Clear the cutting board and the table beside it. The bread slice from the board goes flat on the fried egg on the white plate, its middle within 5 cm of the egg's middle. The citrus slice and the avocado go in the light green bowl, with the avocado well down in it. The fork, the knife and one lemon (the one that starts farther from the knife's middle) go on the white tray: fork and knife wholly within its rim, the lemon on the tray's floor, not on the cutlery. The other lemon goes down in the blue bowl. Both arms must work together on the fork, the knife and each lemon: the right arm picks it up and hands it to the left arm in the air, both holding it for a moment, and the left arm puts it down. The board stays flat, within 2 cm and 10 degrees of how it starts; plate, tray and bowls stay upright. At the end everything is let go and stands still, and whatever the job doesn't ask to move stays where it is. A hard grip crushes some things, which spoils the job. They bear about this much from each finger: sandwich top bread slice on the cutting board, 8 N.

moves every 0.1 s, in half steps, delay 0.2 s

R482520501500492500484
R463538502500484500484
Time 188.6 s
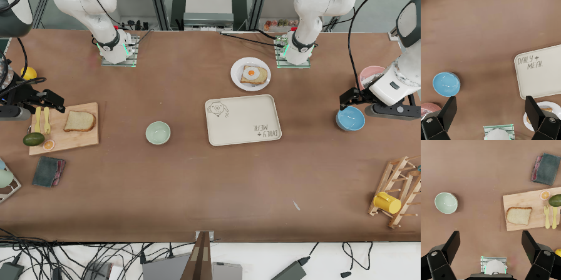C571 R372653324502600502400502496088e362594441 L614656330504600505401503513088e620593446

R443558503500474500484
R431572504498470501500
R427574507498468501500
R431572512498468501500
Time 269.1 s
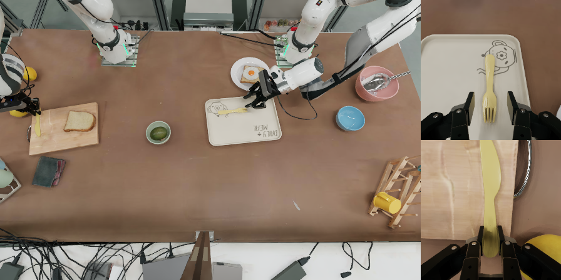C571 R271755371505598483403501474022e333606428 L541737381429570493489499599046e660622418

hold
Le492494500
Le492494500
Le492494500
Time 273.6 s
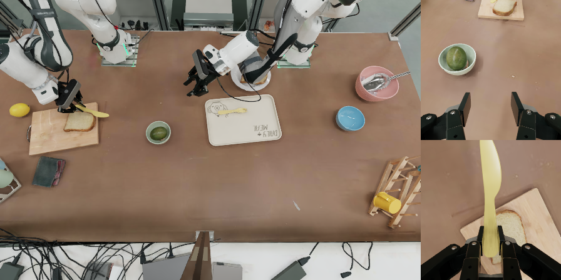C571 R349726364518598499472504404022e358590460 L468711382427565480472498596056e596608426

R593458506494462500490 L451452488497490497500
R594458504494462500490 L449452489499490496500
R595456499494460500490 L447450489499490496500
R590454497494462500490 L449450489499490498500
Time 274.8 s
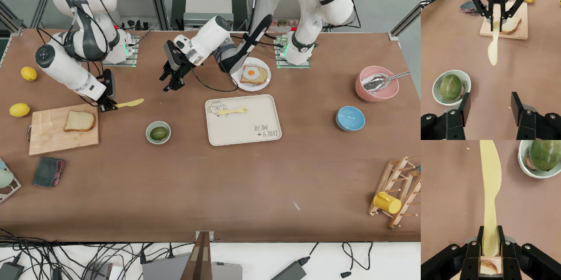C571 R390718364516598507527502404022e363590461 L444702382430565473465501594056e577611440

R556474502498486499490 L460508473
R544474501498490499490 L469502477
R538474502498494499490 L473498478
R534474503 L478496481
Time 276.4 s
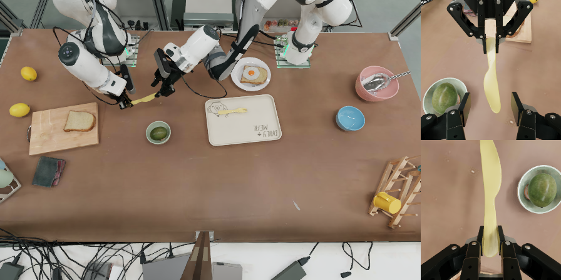C571 R406716367515598508538502408022e365590460 L434708378429565472464501593056e569619438

R507480504 L499496498
R504486507
R502492506
R500498506
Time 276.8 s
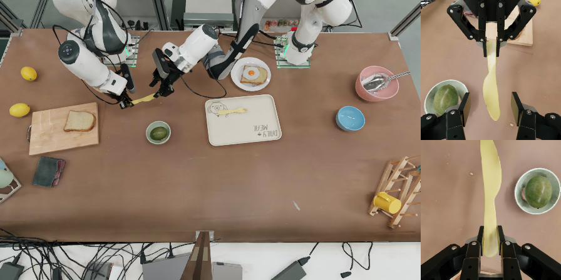C571 R408714366516598508538501408022e365590461 L433706377429565472462499593056e569619438

R500502506
R497506505
R497506505
R497504503
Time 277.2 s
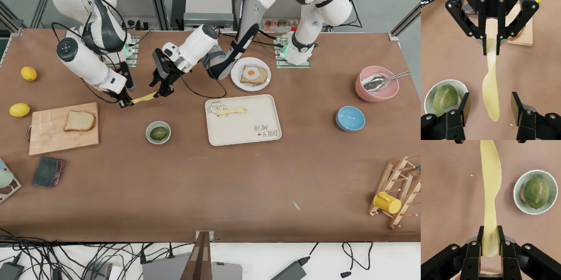C571 R408713366516598507538501407022e365590462 L433706377429565472462499593056e569619438

hold
hold
hold
hold
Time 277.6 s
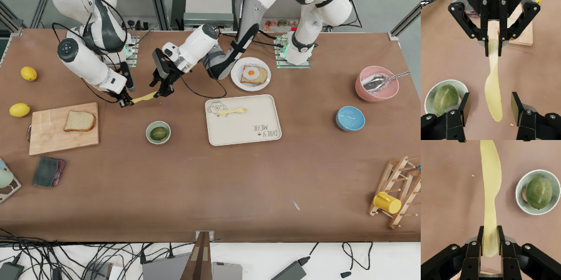C571 R408713367516598508537502407022e365590462 L433706377429565472463500593056e569619438

hold
hold
hold
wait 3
L488512495
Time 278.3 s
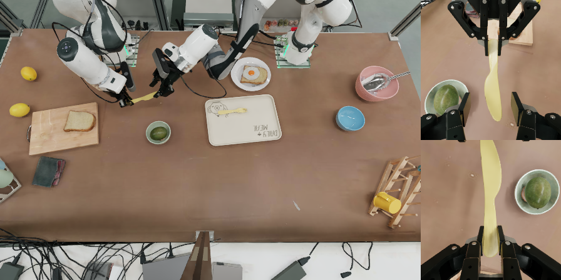C571 R408713367516598507537501407022e364590463 L433707377430565472463500593056e568620438

L474522488
L472522487
L462526483
L456524483
L456524481
L460516484
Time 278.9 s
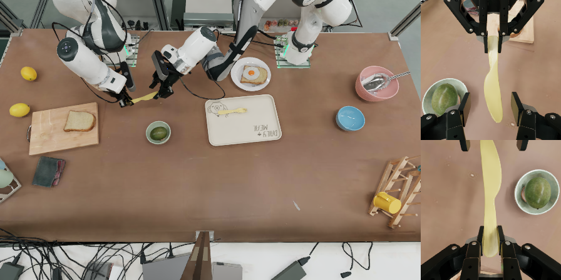C571 R408713367516598507538501407022e364590463 L432710376430566472463500593056e567621438

L464514483
L467512484
L469512484
L469512484
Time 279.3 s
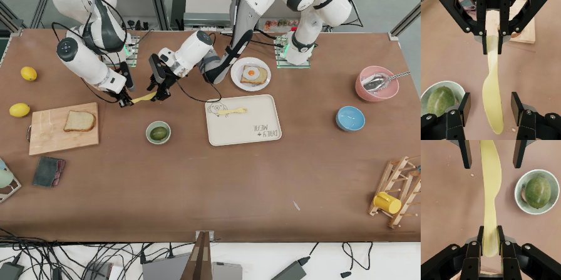C571 R408713367516598507538501407022e364590463 L429712375430566472463500593056e564625437

L469512485
L472510487
L476506488
L480504489
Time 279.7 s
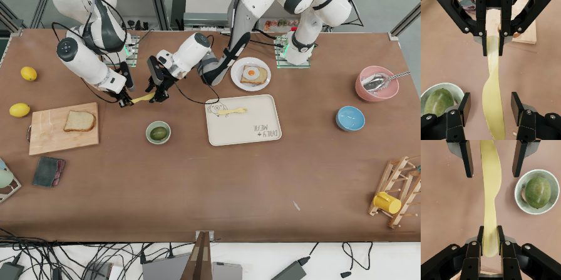C571 R408713367516598507538501407022e364590463 L427714374430566472463500593056e563628436

L483502490
L485500491
L485500491
L486502493
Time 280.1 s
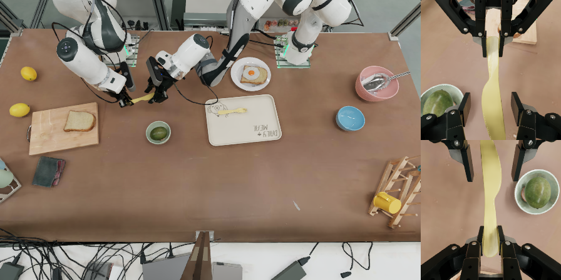C571 R408713367516598507538501407022e364590463 L426715374430566472463500593056e562629436

L490502494
L493502498
L498500499500500500460
L500498500500500500460
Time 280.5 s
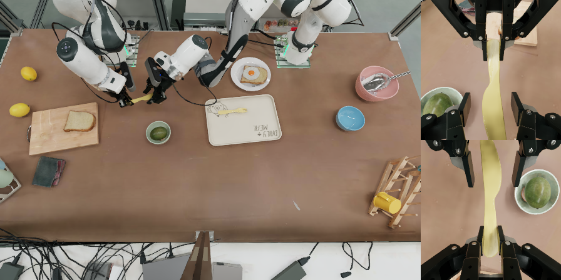C571 R408713367516598507538501407022e364590463 L424715373430565472463500593056e561630436

L502498499500500500460
L502498501500500500461
L504498501500500500475
L504498499500500500475
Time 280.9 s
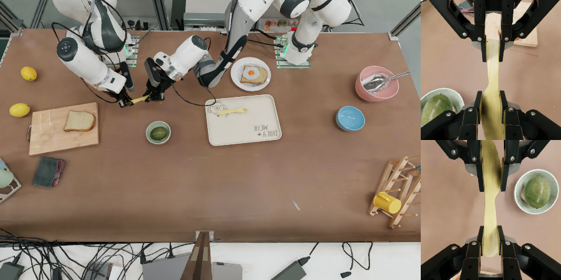C571 R408713367516598507538500407022e364590463 L423715373429565472463500593025e561631436

L504498501500500500475
L504498501
L504498501
L504498501
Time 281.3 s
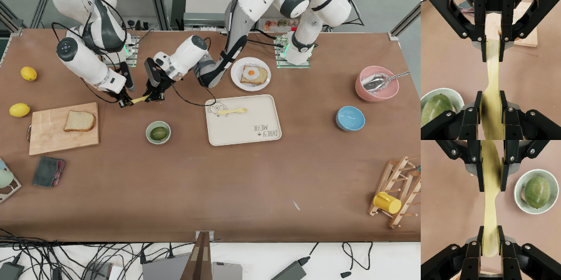C571 R408713367516598507538500407022e364590463 L423715373429565472463500593025e561631436

L504498501
L504498501
L504498501
L504498501
L504498501
L504498501
L504498501
R501502502501500502524
R501502502501500502524
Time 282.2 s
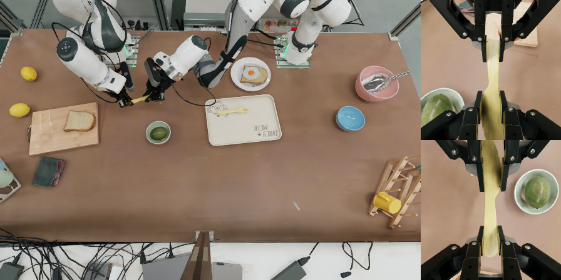C571 R408713367516598507538500407022e364590463 L423715373429565472463500593025e561631436

R501502502501500502524
R500500500501500502517
R481488491 L520498513
R462476481 L539500523
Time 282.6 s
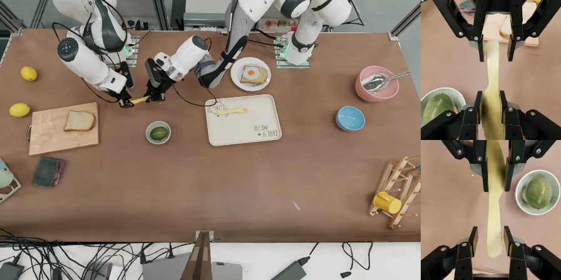C571 R408713367516598508538501408044e364590463 L424715372430565471463500593025e561631436

R438466475 L567504526
R418456470 L590506526
R429458475 L575504519501502496490
R424464485497504503540 L582508511500506494490
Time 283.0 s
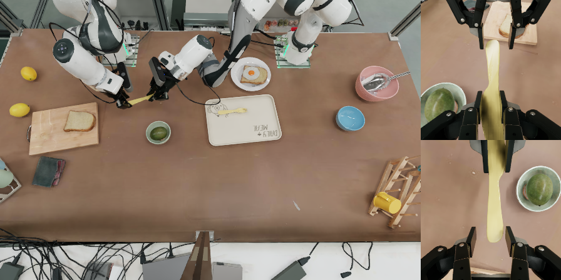C571 R404712366517598509537502407046e364590463 L429715374429564472462499593025e564627435

R419472493497510503540 L586510504498508494490
R410478497497514505540 L593514498499508496490
R424484502497510505530 L573514495499506498490
R418492510497512505517 L577516492499506496490
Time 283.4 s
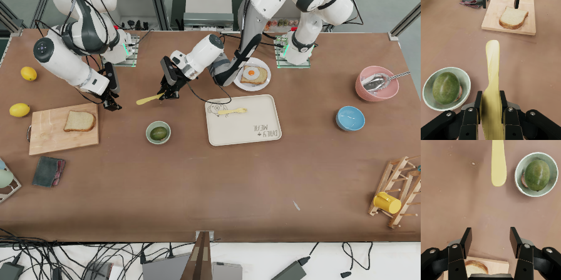C571 R395709363519598508533502406064e362590464 L441716376429565473464499593025e571621432

R411498515497514505505 L577516494499508496490
R397502519496516507500 L585516492499508498490
R410500518496514507500 L572512491499506498490
R409500516495514505500 L577514486498506499490
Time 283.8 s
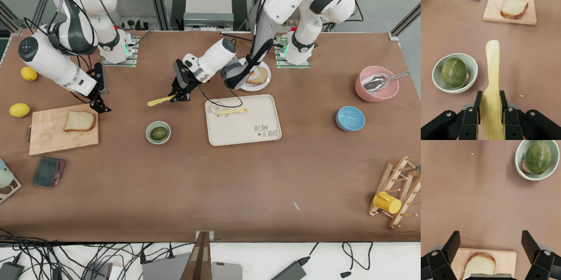C571 R385709364519598508525502403088e361589466 L452719376429566476467499595025e580618427

R407500515493516506500 L579514487498506499490
R396502515493518506500 L586516488499506498490
R412500513493514506500 L571512487
R410502514493514506500 L576512484499504498490
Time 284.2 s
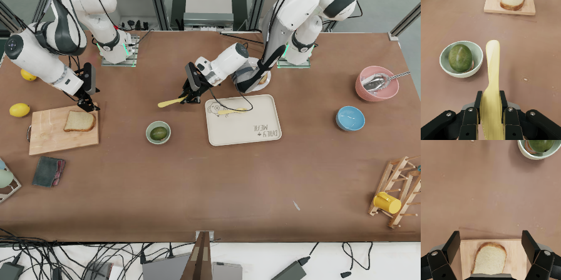C571 R373711366520598507516503401088e360589469 L464722375429567479471499596025e589616421

R409502514493516506500 L578512483498506499490
R398504515493518506500 L587512483498506499490
R412502513493514506500 L570510481
R411502515493514506500 L573512480499504498490
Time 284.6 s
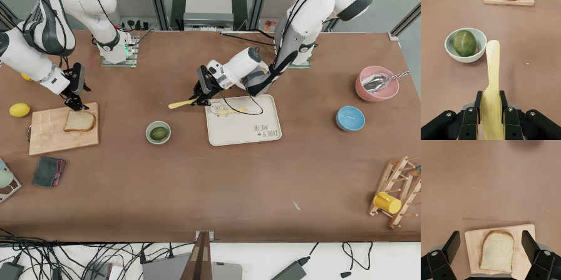C571 R361712368520598505507503400088e359589470 L476724374429568481474499597025e598615417

R409502516494516508500 L574512482
R401502518496518507500 L580514481500506500490
R415500516496514507500 L565512479
R414502519496516507500 L568516476500504500490
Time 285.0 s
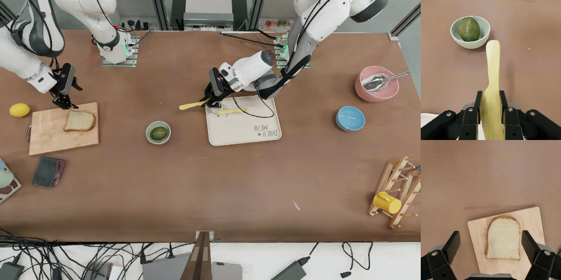C571 R349714370520598503498503400088e358589471 L488727373429568483477500597025e608615414

R411504522496516507500 L569520478500506500490
R401508526496520507500 L573524478502506499490
R417506522496516507500 L556520479
R415506525496516507500 L560520476503504503490
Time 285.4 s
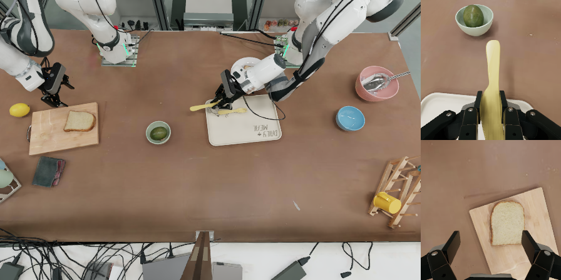C571 R338715372520598501488503401088e357589471 L501728372430570484480502598025e618614413

R412508528496516507500 L562522475503506503490
R402510530498518507500 L570522475503508503490
R418510526498514507500 L555518473503504505490
R415512529498516507500 L554520471504504507490
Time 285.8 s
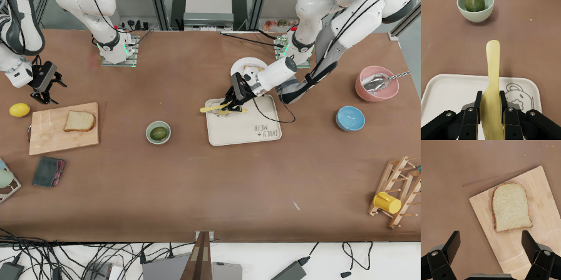C571 R327716376520598498478502403088e356590472 L513731371431571487483502599025e630616412

R411514532500516508500 L553526473504506507490
R400518537500518508500 L558530476504506507490
R417516530500514508500 L543522476504504507490
R414516533502516508500 L531526477505502509490
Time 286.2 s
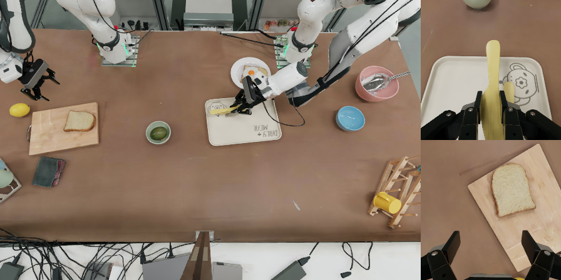C571 R316717380520598495468502405088e355590473 L525735370432572489486502599025e642620411

R413518538503516510500 L519532478504502507490
R402518543503520510500 L515538479502504508490
R416514535503516510500 L509534479502502506490
R415514539504516507500 L506542478502500506490
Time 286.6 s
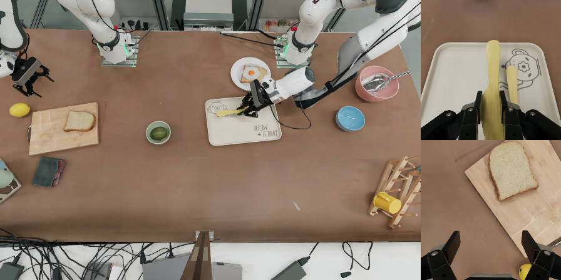C571 R306719385519598493459502409088e354590472 L532739369431572491488501599025e652625411

R412514542505516509500 L505550474
R403514547505520509500 L503556472
R415512539505516509500 L496548470502498506490
R412512544505516509500 L488548470500498506490
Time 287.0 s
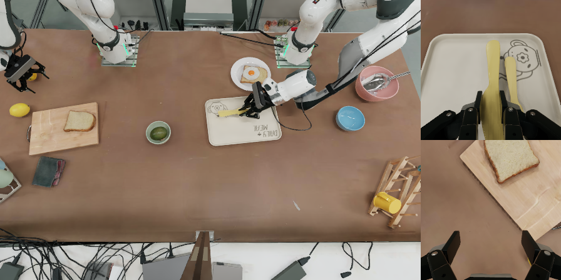C571 R296721392517598492450502413088e352590471 L536744370431572492489500599025e655629410

R409512547505516509500 L484550469500498506490
R403514555505518509500 L484554469500498506490
R415510545505514509500 L484548471
R414512550506514509500 L484540471
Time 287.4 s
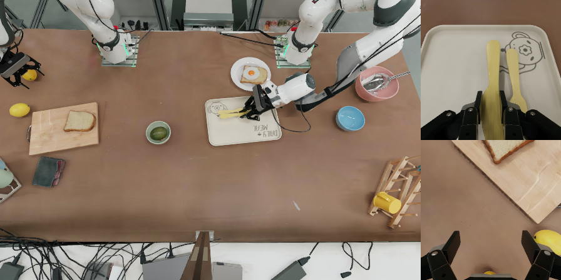C571 R287723398516598491441502419088e351590470 L537749369431572493489500599025e654632407

R413512552506516509500 L484532471
R404512561506518509500 L488530472
R418510551506514507500 L488526472
R417512553504514507500 L489524474
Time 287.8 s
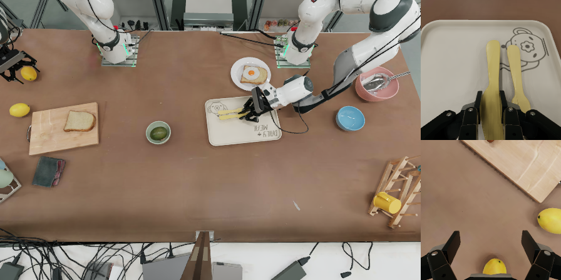C571 R278725405514599490434502425088e349590469 L536752369431572493489499599025e653634405

R415512554504516507500 L489522474
R406514558504520507500 L489520474
R421510546504516507500 L489520474
R419514546503518505500 L489520474
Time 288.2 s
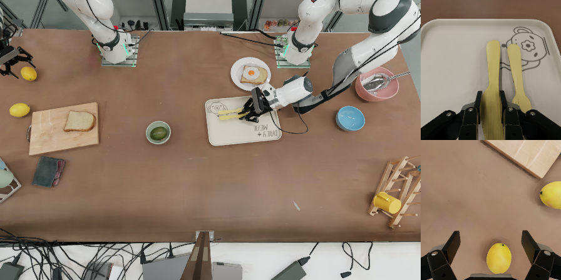C571 R269726414512599491427502431088e346591467 L536753369430572493489499599025e652635405

R417518547502520506500 L489518476
R409520553502524506500 L490514484
R421518546503518505500 L494508491
R425526543503516505500 L497502497
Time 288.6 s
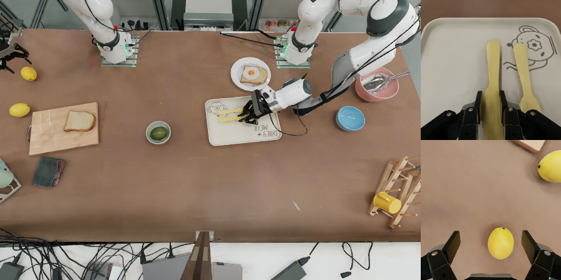C571 R260728421510599491421502439088e343591463 L535755367430571492489500599025e652637403

R433530535503514505500
R436534532503512505500 L504494501
R443530528503508505500 L506494500
R452530521503504505500 L507494502
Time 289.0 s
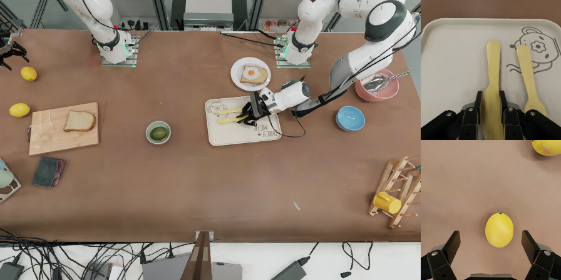C571 R253732427509599490416502446088e339593458 L534756366429570492488499599025e652640402

R460528515502502506500 L507494502
R465526509502500506500 L507494502
R469522506502500506500 L507494502
R470520504 L507494502
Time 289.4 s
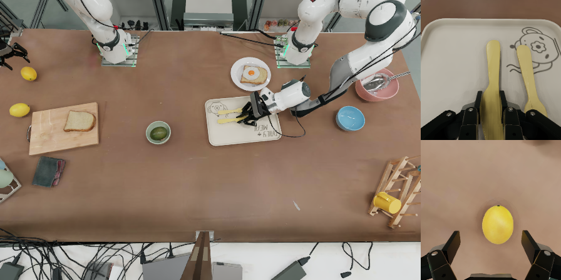C571 R249737430509599491414503449088e335595453 L534756366429570492488499599025e652640402

R471520501 L507494502
R472520503 L505496503
R472518503 L505496505
R472512503 L503498505
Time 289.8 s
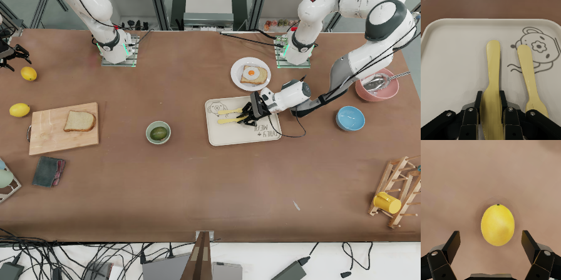C571 R249740431509599491414503449088e333596450 L534756365429570492488500599025e652640402

R471506501 L502498506
R473502501
R475500500
R475500500
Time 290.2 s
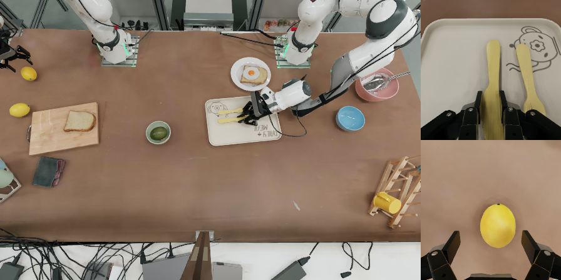C571 R248742431509599492414503449088e331597449 L535755366429570492489500599025e652639403

R475500500
R480500501
R486502502
R494502500
